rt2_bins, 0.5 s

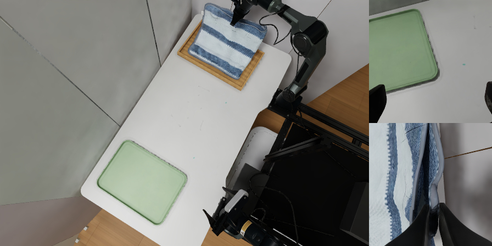R 392 -501 243, 24 -32 -92, -7 -95 31, 9. L 96 279 257, 77 -15 -62, -25 -97 -7, 100. Camera 221 282 1088, 14 -23 -96, -87 -50 0

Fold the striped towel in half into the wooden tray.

0 127 135 83 119 130 131 255 128 128 128 128 128 128 0
